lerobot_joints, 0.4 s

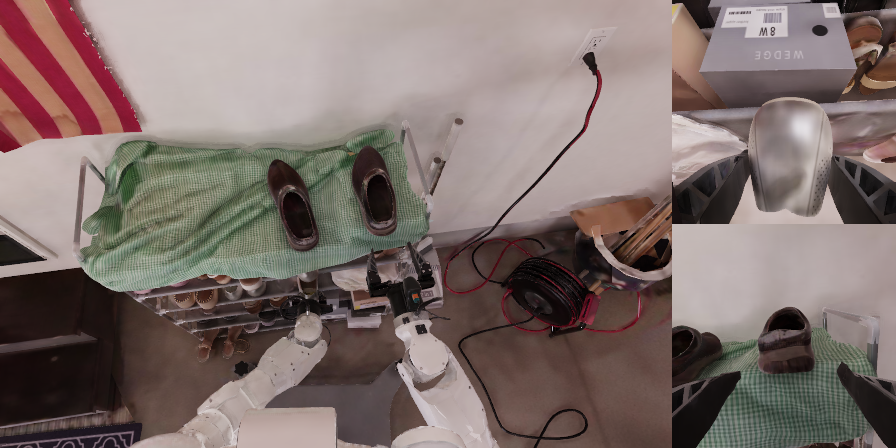R joints -113 -50 88 -137 39 15 -20, 441 -199 340, 98 17 -6, 17 -98 -5, 87. L joints 69 -93 -38 -38 137 4 -34, 496 16 -102, 77 3 -63, -4 100 0, 56. Camera 54 -48 1237, 46 -2 -89, -2 -100 1
{"right_j1.pos": -113.2, "right_j2.pos": -50.2, "right_j3.pos": 88.1, "right_j4.pos": -137.1, "right_j5.pos": 39.4, "right_j6.pos": 15.1, "right_j7.pos": -20.0, "right_grip.pos": 99, "left_j1.pos": 68.5, "left_j2.pos": -93.2, "left_j3.pos": -38.0, "left_j4.pos": -37.9, "left_j5.pos": 137.3, "left_j6.pos": 3.9, "left_j7.pos": -33.8, "left_grip.pos": 64}

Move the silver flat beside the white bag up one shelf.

{"right_j1.pos": -113.2, "right_j2.pos": -50.2, "right_j3.pos": 88.1, "right_j4.pos": -137.2, "right_j5.pos": 39.4, "right_j6.pos": 15.1, "right_j7.pos": -20.0, "right_grip.pos": 100, "left_j1.pos": 71.1, "left_j2.pos": -90.4, "left_j3.pos": -37.1, "left_j4.pos": -43.8, "left_j5.pos": 137.9, "left_j6.pos": 2.7, "left_j7.pos": -34.7, "left_grip.pos": 20}
